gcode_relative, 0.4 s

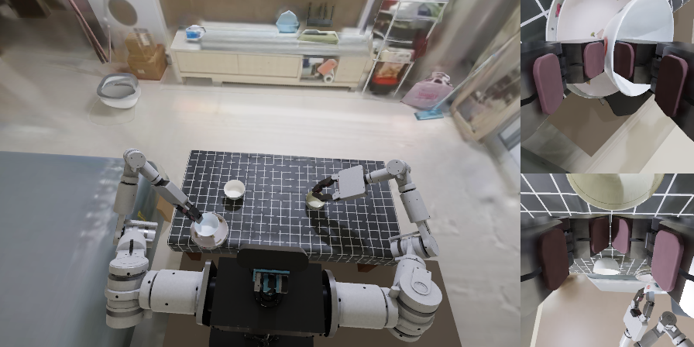R 586 -232 112, 4 74 -67, -100 5 -1, 15. L 387 346 115, -28 -54 -79, -37 -70 61, 17. Camera -118 22 1388, 53 3 -84, 7 -100 1

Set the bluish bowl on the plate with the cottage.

T1 G91 G1 X0.0 Y0.0 Z0.0 A0.0 B0.0 C0.0 S14.8
T2 G91 G1 X0.5 Y-1.2 Z-22.3 A-0.1 B-0.2 C0.1 S16.4
